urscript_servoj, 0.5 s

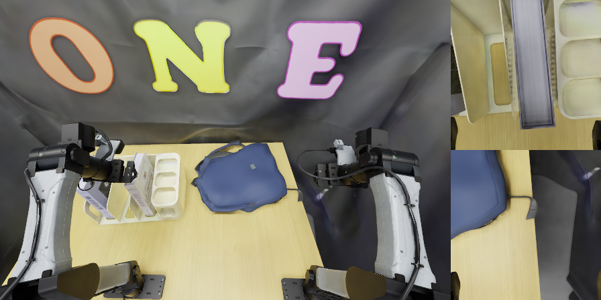R joints -13 78 97 -84 -7 -10, 276 -353 293, 44 2 -90, -1 -100 -3, 98. L joints 13 77 98 -84 6 12, 273 353 303, 47 -1 -88, -1 -100 0, 98. Camera -79 -8 816, 67 1 -74, 2 -100 0
servoj([-0.2246, 1.3568, 1.6981, -1.4670, -0.1174, -0.1808]) # right
rq_move(0) # right
servoj([0.2271, 1.3363, 1.7112, -1.4698, 0.1105, 0.2052]) # left
rq_move(0) # left

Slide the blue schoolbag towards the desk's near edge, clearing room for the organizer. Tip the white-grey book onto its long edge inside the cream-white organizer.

servoj([-0.0611, 1.4056, 1.6195, -1.2997, -0.0741, -0.0747]) # right
rq_move(13) # right
servoj([0.2327, 1.0653, 1.3783, -1.2273, 0.1209, 0.1627]) # left
